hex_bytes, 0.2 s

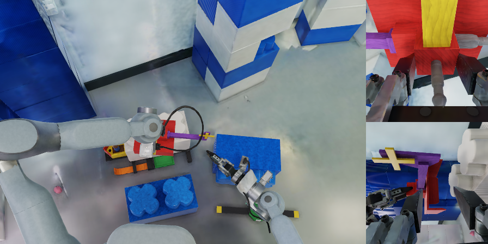R 126 1211 387, -74 7 66, 14 99 5, 40. L -87 1156 460, 2 94 35, -100 -1 6, 44. Camera 1570, 2 92 40, 100 -2 0

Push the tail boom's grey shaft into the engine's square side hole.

7D77A68B48458388849BF7FC7FF800800800800B40
